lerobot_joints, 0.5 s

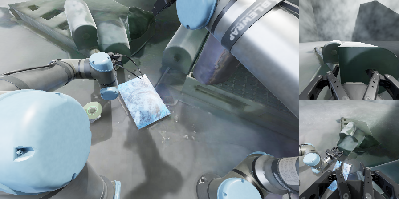R joints -60 -89 -85 -58 102 -14, 581 -51 489, 44 49 -75, 74 -67 0, 58. L joints -90 -106 -110 -153 -101 179, 680 215 207, 98 18 -12, 18 -98 0, 87. Camera 72 2 745, 49 -3 -87, -2 -100 2
{"right_j1.pos": -59.6, "right_j2.pos": -89.1, "right_j3.pos": -84.6, "right_j4.pos": -57.6, "right_j5.pos": 102.0, "right_j6.pos": -13.6, "right_grip.pos": 66, "left_j1.pos": -90.2, "left_j2.pos": -106.2, "left_j3.pos": -109.8, "left_j4.pos": -152.5, "left_j5.pos": -101.3, "left_j6.pos": 178.6, "left_grip.pos": 100}

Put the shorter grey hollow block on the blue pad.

{"right_j1.pos": -59.6, "right_j2.pos": -89.1, "right_j3.pos": -84.6, "right_j4.pos": -57.6, "right_j5.pos": 102.0, "right_j6.pos": -13.6, "right_grip.pos": 66, "left_j1.pos": -88.7, "left_j2.pos": -105.2, "left_j3.pos": -110.5, "left_j4.pos": -152.0, "left_j5.pos": -98.5, "left_j6.pos": 178.9, "left_grip.pos": 100}
